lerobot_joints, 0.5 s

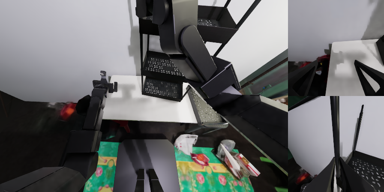R joints -53 7 48 -112 -17 -37 57, 619 35 608, 90 43 -2, 43 -90 0, 12. L joints 7 -10 -1 86 0 1 -34, 615 278 176, 85 10 -52, 2 -99 -16, 99. Torso joints 21. Base. Camera 218 26 685, 50 0 -87, 0 -100 0
{"right_j1.pos": -52.7, "right_j2.pos": 6.6, "right_j3.pos": 48.0, "right_j4.pos": -111.8, "right_j5.pos": -17.4, "right_j6.pos": -36.5, "right_j7.pos": 57.4, "right_grip.pos": 12, "left_j1.pos": 6.6, "left_j2.pos": -9.5, "left_j3.pos": -0.7, "left_j4.pos": 85.5, "left_j5.pos": 0.3, "left_j6.pos": 0.7, "left_j7.pos": -34.0, "left_grip.pos": 99, "t1.pos": 21.0, "forward.pos": 0.0, "left.pos": 0.0, "turn_left.pos": 0.0}

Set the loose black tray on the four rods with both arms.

{"right_j1.pos": -52.7, "right_j2.pos": 6.6, "right_j3.pos": 47.9, "right_j4.pos": -111.8, "right_j5.pos": -17.4, "right_j6.pos": -36.4, "right_j7.pos": 57.5, "right_grip.pos": 26, "left_j1.pos": 6.6, "left_j2.pos": -9.5, "left_j3.pos": -0.7, "left_j4.pos": 85.5, "left_j5.pos": 0.3, "left_j6.pos": 0.7, "left_j7.pos": -34.0, "left_grip.pos": 99, "t1.pos": 21.0, "forward.pos": 0.0, "left.pos": 0.0, "turn_left.pos": 0.0}
